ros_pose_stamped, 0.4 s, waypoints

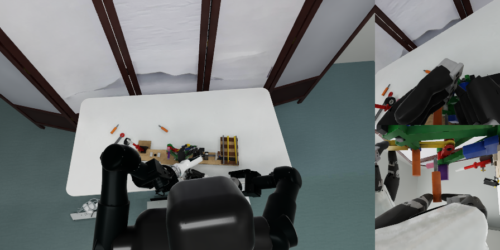R 315 20 98, 59 69 42, 4 50 -87, 12, tips -18 144 184, -14 176 188, -25 143 149, -46 148 144, -68 151 138. L 395 -14 174, 89 16 -43, -10 -85 -52, 15, tips 45 123 189, 45 179 195, 49 130 149, 69 135 140, 89 138 130. Camera -7 12 1143, 47 -3 -88, -7 -100 0
right_pose: {position: {x: 0.3147, y: 0.0205, z: 0.0982}, orientation: {x: -0.471, y: 0.261, z: -0.170, w: 0.825}}
right_gripper: {position: 0.0116}
right_thumb: {thumb_x: -0.0178, thumb_y: 0.1437, thumb_z: 0.1835}
right_index: {index_x: -0.0138, index_y: 0.1756, index_z: 0.1884}
right_middle: {middle_x: -0.0250, middle_y: 0.1427, middle_z: 0.1494}
right_ring: {ring_x: -0.0464, ring_y: 0.1476, ring_z: 0.1436}
right_little: {little_x: -0.0677, little_y: 0.1508, little_z: 0.1382}
left_pose: {position: {x: 0.3948, y: -0.0138, z: 0.1736}, orientation: {x: -0.824, y: 0.182, z: -0.494, w: 0.208}}
left_gripper: {position: 0.0147}
left_thumb: {thumb_x: 0.0446, thumb_y: 0.1227, thumb_z: 0.1887}
left_index: {index_x: 0.0454, index_y: 0.1791, index_z: 0.1946}
left_middle: {middle_x: 0.0494, middle_y: 0.1304, middle_z: 0.1485}
left_ring: {ring_x: 0.0694, ring_y: 0.1345, ring_z: 0.1403}
left_little: {little_x: 0.0894, little_y: 0.1380, little_z: 0.1295}

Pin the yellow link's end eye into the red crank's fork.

right_pose: {position: {x: 0.3256, y: 0.0382, z: 0.0920}, orientation: {x: -0.472, y: 0.252, z: -0.167, w: 0.828}}
right_gripper: {position: 0.0000}
right_thumb: {thumb_x: -0.0178, thumb_y: 0.1436, thumb_z: 0.1836}
right_index: {index_x: -0.0138, index_y: 0.1754, index_z: 0.1883}
right_middle: {middle_x: -0.0250, middle_y: 0.1427, middle_z: 0.1493}
left_pose: {position: {x: 0.3949, y: -0.0135, z: 0.1737}, orientation: {x: -0.824, y: 0.183, z: -0.496, w: 0.202}}
left_gripper: {position: 0.0000}
left_thumb: {thumb_x: 0.0445, thumb_y: 0.1223, thumb_z: 0.1888}
left_index: {index_x: 0.0455, index_y: 0.1785, index_z: 0.1946}
